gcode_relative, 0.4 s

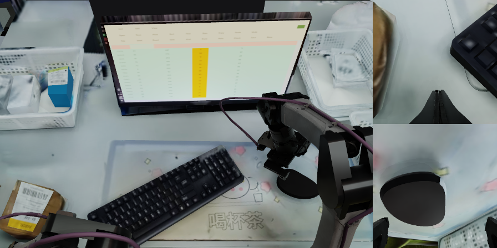R 313 -238 83, -11 -39 -92, 72 -67 20, 88. L 139 372 44, 67 -12 -73, -20 -98 -3, 0. Camera -119 77 883, 59 -2 -81, -3 -100 0

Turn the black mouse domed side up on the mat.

T1 G91 G1 X-6.7 Y-0.4 Z-6.5 A-1.8 B3.4 C0.8 S89.4
T2 G91 G1 X0.0 Y0.0 Z0.0 A-0.1 B0.3 C-0.1 S0.0
